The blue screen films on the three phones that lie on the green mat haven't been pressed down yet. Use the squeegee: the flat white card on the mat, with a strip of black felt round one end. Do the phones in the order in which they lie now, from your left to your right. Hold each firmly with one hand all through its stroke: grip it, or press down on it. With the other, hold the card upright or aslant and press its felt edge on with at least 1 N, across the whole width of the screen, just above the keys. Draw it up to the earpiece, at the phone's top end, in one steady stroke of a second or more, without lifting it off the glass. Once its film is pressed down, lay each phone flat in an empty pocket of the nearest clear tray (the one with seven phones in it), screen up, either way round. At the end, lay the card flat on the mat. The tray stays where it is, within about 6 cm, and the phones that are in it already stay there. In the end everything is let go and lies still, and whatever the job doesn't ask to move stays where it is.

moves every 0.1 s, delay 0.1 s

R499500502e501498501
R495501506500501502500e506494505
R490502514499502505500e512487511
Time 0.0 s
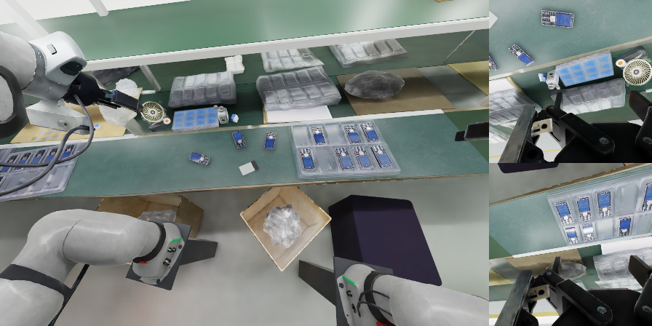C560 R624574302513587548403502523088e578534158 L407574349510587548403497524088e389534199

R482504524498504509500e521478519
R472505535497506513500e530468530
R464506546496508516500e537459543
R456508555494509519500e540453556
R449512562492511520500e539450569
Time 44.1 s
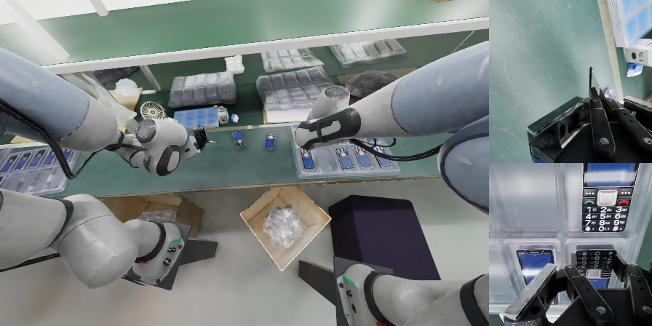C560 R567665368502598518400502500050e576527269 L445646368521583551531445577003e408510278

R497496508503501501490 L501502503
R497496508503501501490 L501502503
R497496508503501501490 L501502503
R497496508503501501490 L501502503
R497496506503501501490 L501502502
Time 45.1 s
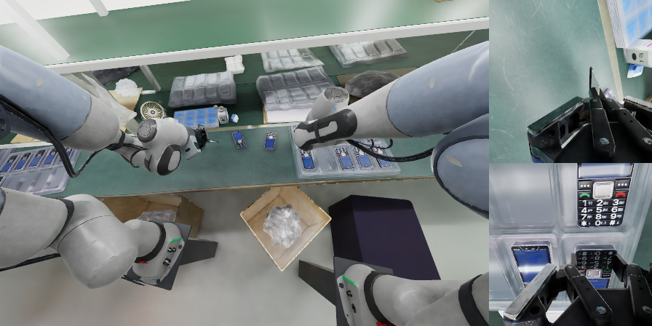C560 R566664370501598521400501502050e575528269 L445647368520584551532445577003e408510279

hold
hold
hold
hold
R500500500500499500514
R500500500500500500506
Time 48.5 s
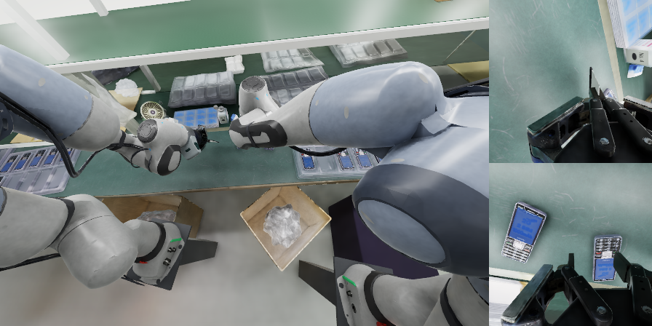C560 R495652371492598519403497474056e554536268 L445647368520584551531445577003e408510279

R477529514501499496500
R496522513501501496500
R505511512501502497500
R506500510502503498500
R506494509502503498500
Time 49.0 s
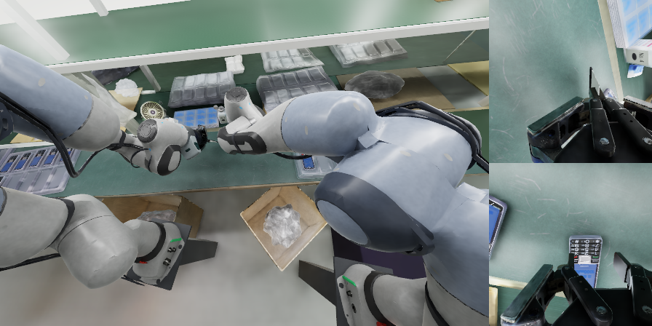C560 R482662373492598518405498469056e547548272 L445647368520584551531445577003e408510279

R505494507502502498500
R506495506502502498500
R505496504
R504498502
R501498499
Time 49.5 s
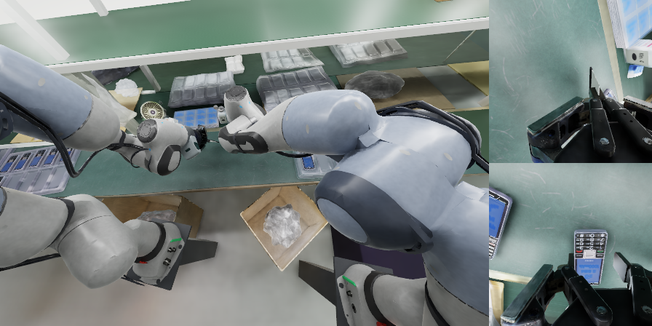C560 R483660375494598521404500471056e547548273 L445647368520584551531445577003e408510279

R500499498
R500499497
R500499497
R501499498
R501499499
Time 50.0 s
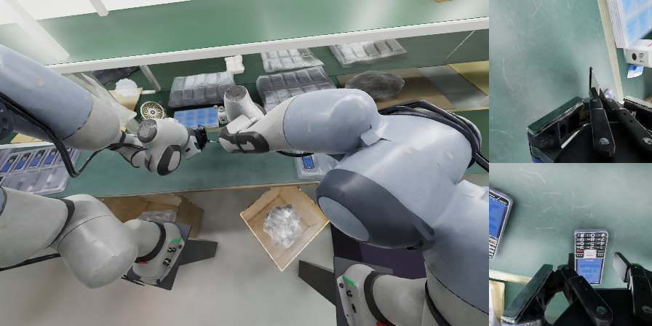C560 R483660375494598520404500471056e548548273 L445647368520584551531445577003e408510279

hold
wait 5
R500509499499500500520
R499519499499499500520
R499527499500499500520
R498535500500499500507
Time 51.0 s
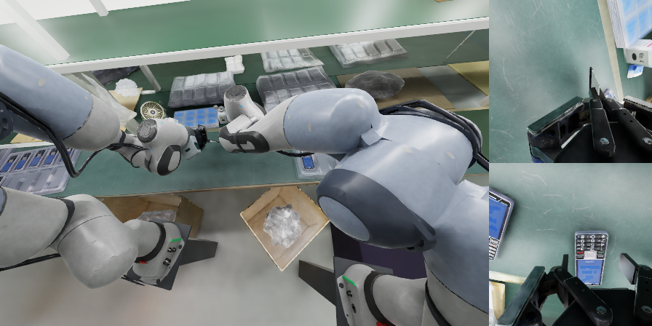C560 R483661375494598519404500471073e548548273 L445647368520584551531445577003e408510279

R498534502
R496530504
R495520506
R494512507
R494507507
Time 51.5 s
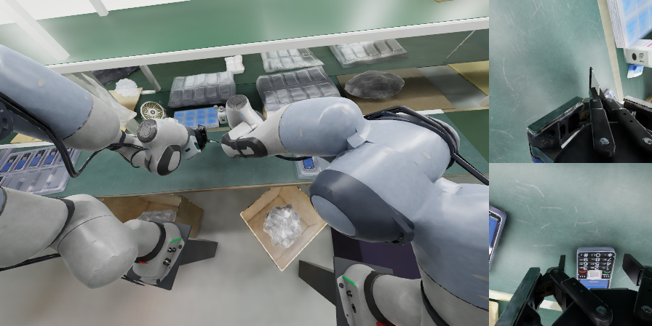C560 R484670373496598518404501471076e547551275 L445647368520584551531445577003e408510279

R494505508
R494505507
R494505507
R495506506
R496506505
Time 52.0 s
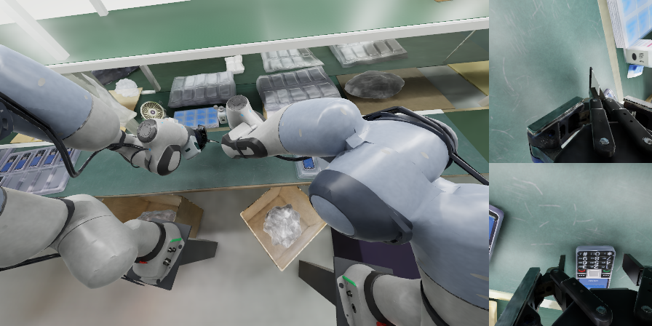C560 R484670374495598519404500471076e547552275 L445647369520584551531445577003e408510279

R497505504
R498502503
hold
hold
R501498499
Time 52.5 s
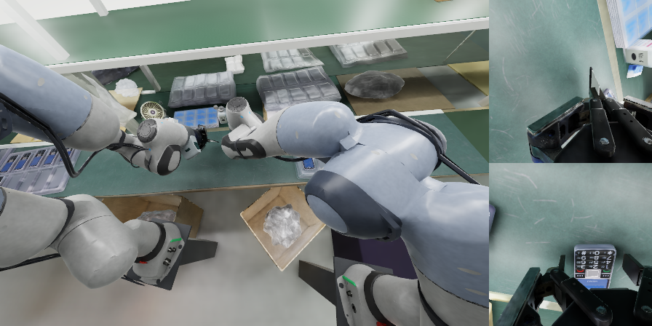C560 R483672375494598520404500470076e546554276 L445647369520583551531445577003e408510279

R502499498
R502499498
R502499498
R502499498
R501499498
R501499497
R501499497
R501499497
R501499497
R501499497
R502499498
R502499498
R502499498500500500460
R502499498500500500460
R502499498500500500460
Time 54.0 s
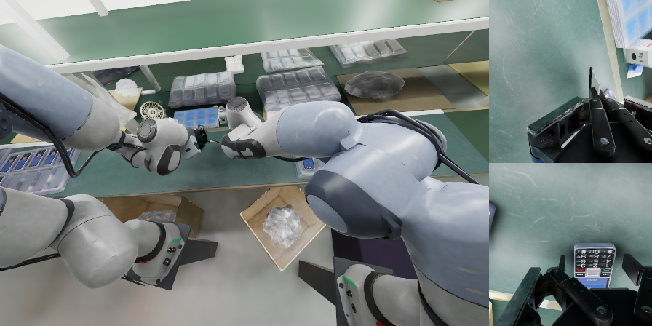C560 R483672375494598520404500470068e546554276 L445647368520583551531445577003e408510279

R501499498500500500460
R501499499500500500460
R500499500500500500460
R499499501500500500460
hold
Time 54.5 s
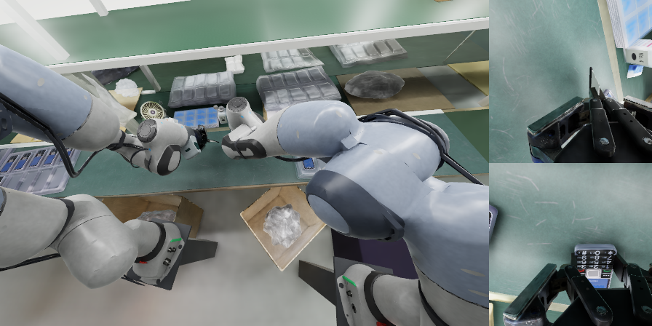C560 R483672375494598519404500470050e546554276 L445647368520583551531445577003e408510279

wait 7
R502489499500498500490
R505479498500495499490
R515464493498485498490
R526454487497477497490
R543463479496464496490
R555475472495454496490
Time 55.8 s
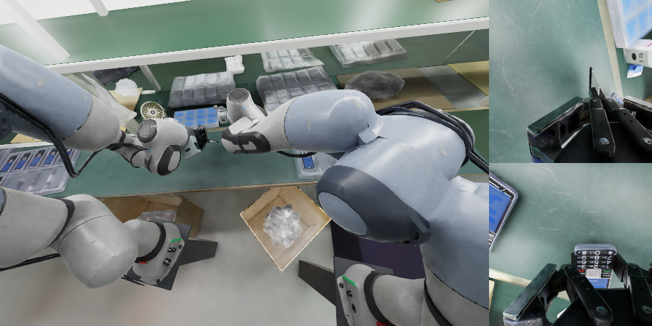C560 R485662374493598518411502454050e550548275 L445647368520583551531445577003e408510279

R563490467495448496490 L516499497500504500498
R565499464496445497490 L532498495500508500498
R564502464497444499490 L556496490500513500498
R561501465497444500490 L573495487501517499498
R559499466498444502490 L585495483501519499498
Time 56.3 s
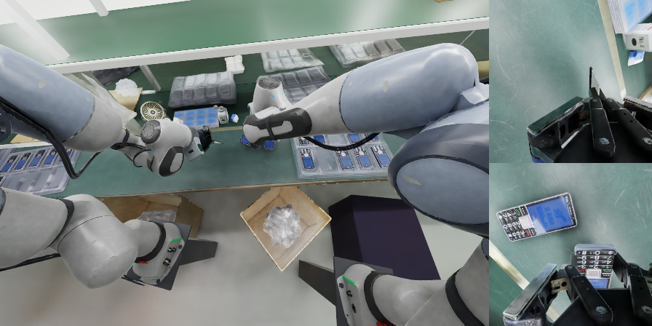C560 R505658366489599506454500411050e566536274 L450646366523583550536445575003e409510278

R558498467498444503490 L588496480500519499498
R553497469499448505490 L587498475500519500498
R548496471499453506490 L586500472500518500498
R538498475499462506490 L582502469500518500498
R530499478499469506490 L578504467499517500498
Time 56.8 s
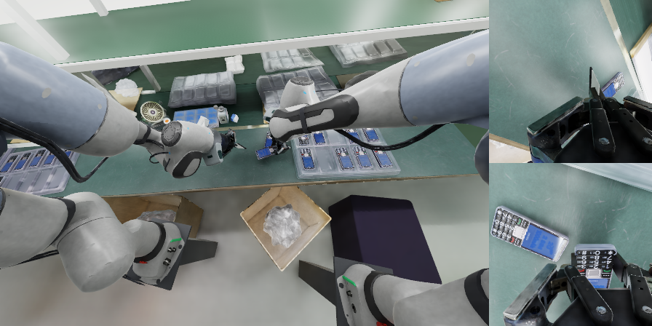C560 R528659354486599493531498405050e583529271 L483641354538582543554442561003e414510275

R519502482499478505490 L571507468499515500498
R512504486499485505490 L565509469499513500498
R505507490499492504490 L559511471499512500498
R501510494500497503490 L554512472499511500498
R498513497 L546517482499508501498
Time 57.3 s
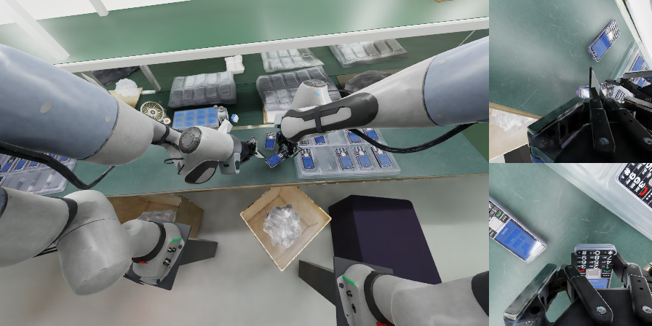C560 R536660349485598488556498417050e588527270 L503639341546581537564441550003e417510273

R496517499500501503490 L540520490499506501498
R496521502501502503490 L532524500498503501498
R495524504501502503490 L528527506
R496524506501502503490 L525528510
R497523506 L524528511
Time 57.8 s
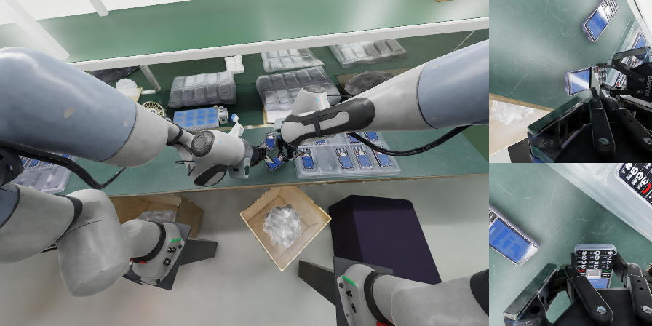C560 R536665347484598487557498418050e588528272 L513641335549581533567441545003e422512275

R498520507 L524528511
R498517508 L524527511
R498513508 L524527510
R498510508 L524527510
R498508509 L523525509
